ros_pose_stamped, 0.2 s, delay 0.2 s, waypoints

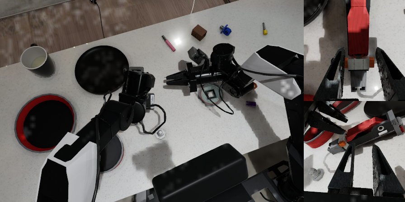R 424 -122 78, 31 94 -17, 80 -35 -49, 21. L 416 -1 71, 46 -20 -87, -41 -91 -2, 39. Camera 186 51 718, 29 -13 -95, -41 -91 0
right_pose: {position: {x: 0.4238, y: -0.1217, z: 0.0777}, orientation: {x: -0.714, y: -0.271, z: -0.409, w: 0.500}}
right_gripper: {position: 0.0210}
left_pose: {position: {x: 0.4163, y: -0.0011, z: 0.0706}, orientation: {x: 0.944, y: -0.206, z: 0.255, w: 0.048}}
left_gripper: {position: 0.0390}

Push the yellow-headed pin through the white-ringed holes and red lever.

right_pose: {position: {x: 0.4236, y: -0.1223, z: 0.0780}, orientation: {x: -0.713, y: -0.273, z: -0.406, w: 0.502}}
right_gripper: {position: 0.0207}
left_pose: {position: {x: 0.4234, y: -0.0027, z: 0.0833}, orientation: {x: 0.939, y: -0.200, z: 0.274, w: 0.055}}
left_gripper: {position: 0.0384}
